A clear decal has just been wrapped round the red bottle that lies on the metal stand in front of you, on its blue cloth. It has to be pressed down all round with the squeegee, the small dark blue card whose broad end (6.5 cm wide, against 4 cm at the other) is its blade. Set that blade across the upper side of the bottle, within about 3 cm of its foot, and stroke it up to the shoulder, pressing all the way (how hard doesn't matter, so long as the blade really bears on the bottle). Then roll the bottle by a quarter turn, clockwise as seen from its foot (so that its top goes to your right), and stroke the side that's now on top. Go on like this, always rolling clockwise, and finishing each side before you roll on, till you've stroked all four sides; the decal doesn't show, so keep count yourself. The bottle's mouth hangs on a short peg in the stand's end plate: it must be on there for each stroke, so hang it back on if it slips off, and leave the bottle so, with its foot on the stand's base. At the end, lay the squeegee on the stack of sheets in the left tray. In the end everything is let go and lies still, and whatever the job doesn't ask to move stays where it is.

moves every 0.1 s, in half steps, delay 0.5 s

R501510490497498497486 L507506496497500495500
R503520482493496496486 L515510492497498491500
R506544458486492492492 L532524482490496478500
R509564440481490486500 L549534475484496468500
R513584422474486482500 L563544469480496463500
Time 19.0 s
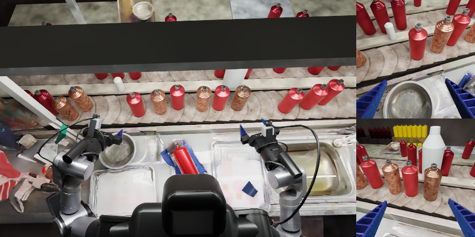C564 R576738359474527593596501527101e597747236 L418738354522558578597497475104e392741256

R512590412472484481500 L571550465476496460500e521526477
R513594408472482481500 L573552463473494457500e522524475
R511594405470482483500 L571552463473494459500
R516594405470482483500 L573550463470494460500
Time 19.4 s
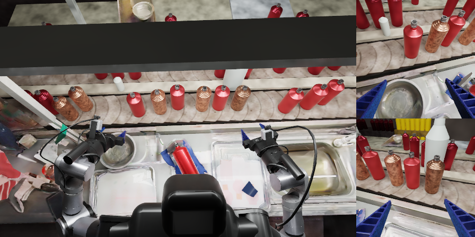C564 R577749350470539587594497533090e599743229 L426743351531560574595477479104e395744255

R514592404471482485500 L573550463468494459500
R514592404470482487500 L574552461467494463500
R512592403470480487500 L572552461465494465500
R511588405472480488500 L570548462466494467500e527516481
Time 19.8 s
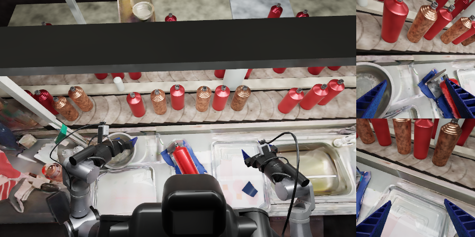C564 R579765333466557575589493545090e600737218 L439752344544561566586450489104e400749252

R511584407472480490500 L567548465465494469500e523514480
R509568426478484491500 L554540472472496475500
R507552442483488493500 L542530479478498481500
R504532464488492497500 L525518486487498488500
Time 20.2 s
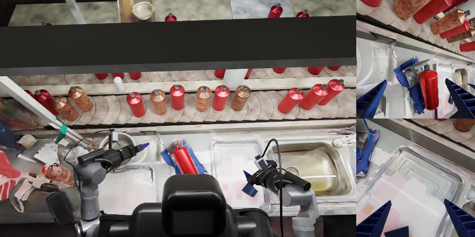C564 R582784314464574556580494559090e601730211 L454762337558561554568427507104e407755249

R502520478494496498500 L515510492492500493500
R500508492 L507504496
R499504496e506490500
Re508490502
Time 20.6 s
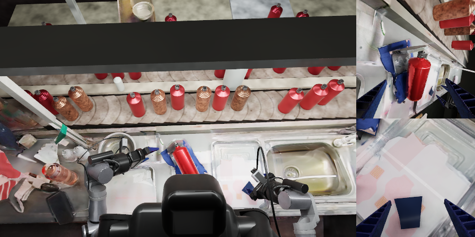C564 R584798298464585539572499570090e601727208 L466770331568559543553419526104e412758246

R499502496
hold
hold
hold
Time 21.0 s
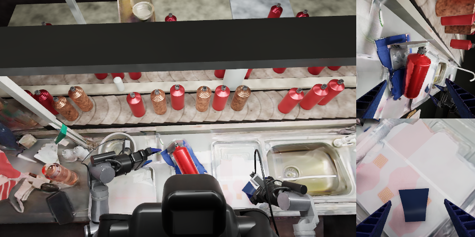C564 R584800296464585537571499571090e602726208 L467771330569559542551419528104e414758245

hold
R498506499
R498512499
R496524499
R494534500500498500500
R492538500e505504510
R493536502500498500500e509500511
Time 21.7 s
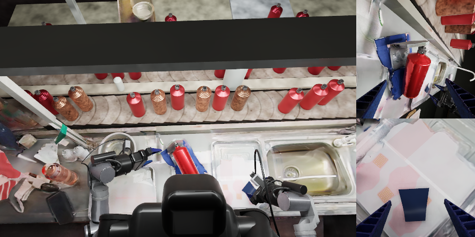C564 R584800296464586537571500571090e602725208 L467771330569559542551419528104e414758245

R496528499
R498518499
R499508502500498500460
R499504502500498500460
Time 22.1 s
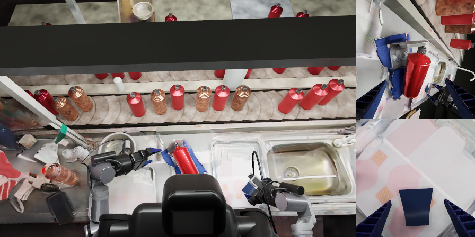C564 R582806296463585537570500571090e601727208 L467771330569559542551419528104e414758245

R499500502500500500460e511488505
R500500500500500500460e512488503
R501500498500500500460
R498500499500500500460
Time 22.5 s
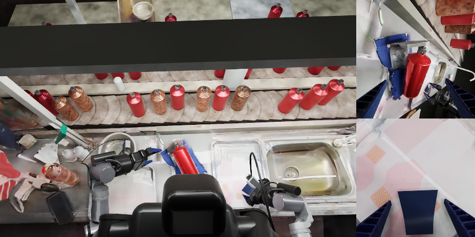C564 R582810295463586536570500572076e602726209 L467771330569559542551419528104e414758245

R500486500
R500472500e516472501
R501458502e519464499
R500452500
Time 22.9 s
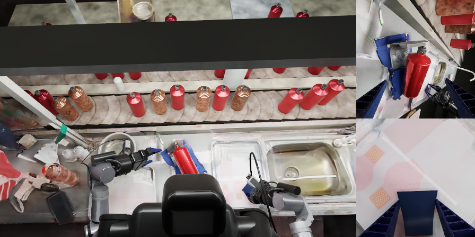C564 R582810296463586536570500572060e604725210 L467771330569559542551419528104e414758245

R500464500
R500478500
R499490502
R499496502
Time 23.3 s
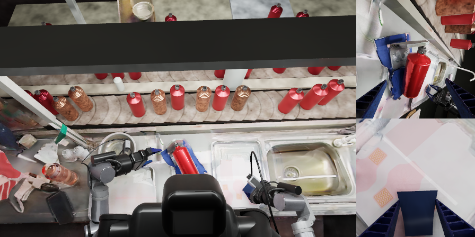C564 R582806295463586536570500572060e605722210 L467771330569559542551419528104e414758245

hold
hold
R491494502494500500490
R481490501487500500490
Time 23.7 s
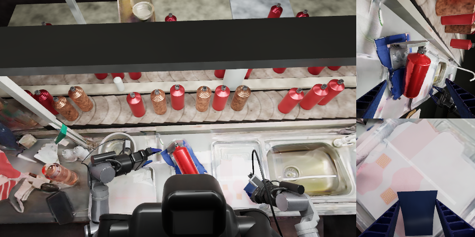C564 R582801295463586536570500572060e607718209 L467771330569559542551419528104e414758245

R453480503473500500490
R431472500458504500490
R410460507451502498490 L501508511500500500460
R398456505445502494490 L504516522500500500460
R395452511448502487490 L511534549500502500460
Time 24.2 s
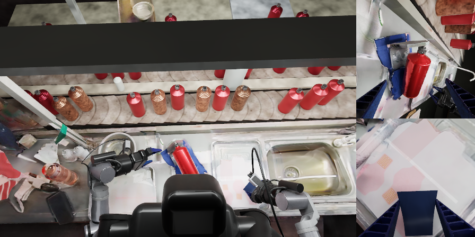C564 R580800295463587532570504571060e610718215 L467771330569559542551419528104e414758246

R392450512451504483490 L517550570500502500460
R384450512455504476490e416532707 L522558580500502500460
R383454515462502472490e389514692 L525560578500504500464
R386466518473500463490 L530552559500502500480
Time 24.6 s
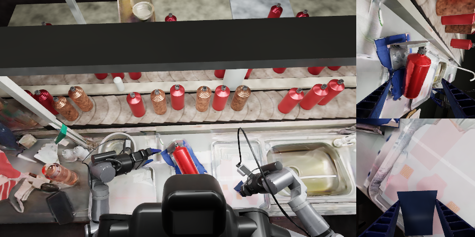C564 R563793294465594500575528560060e614720242 L468773332570559541551419528071e415758248

R386474520482500455490 L534544539498500499494
R400488521495498455490e349444624 L538536520e510500515
R420502522505496454490 L536530511e505500506
R445516515508496467490 L530526503
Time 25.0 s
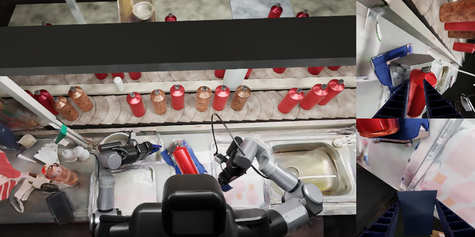C564 R540783295479593469583534545060e601725281 L472784347571558540552419526013e418759257

R465522513508498481490 L524520503
R483524508503500490490e466472515 L516512503
R488522505e481466513 L510508503
R498516508 L506506500e485494502
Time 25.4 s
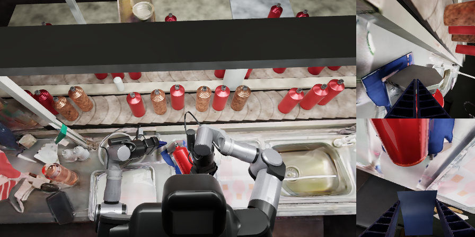C564 R519780299508593463590509543060e574721306 L480791352571558539552419526004e422759263

R498510501 L505504497e481494501
R498504501 L501504496
Re498484506 L503502497
Re498482506 L503502497
